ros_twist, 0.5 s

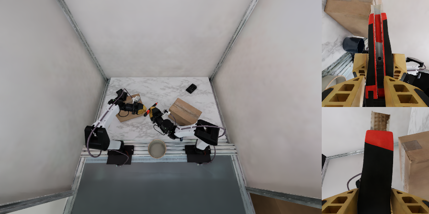R 244 61 233, 81 58 9, -6 24 -97, 37. L 240 105 237, -5 -96 -26, 7 -26 96, 22. Camera -157 1 984, 49 -1 -87, -1 -100 1

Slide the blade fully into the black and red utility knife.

right_twist: {linear: {x: 0.000, y: -0.001, z: 0.002}, angular: {x: 0.00, y: 0.00, z: 0.00}}
right_gripper: {position: 0.000}
left_twist: {linear: {x: 0.031, y: 0.013, z: 0.004}, angular: {x: -0.01, y: -0.01, z: 0.01}}
left_gripper: {position: 0.022}
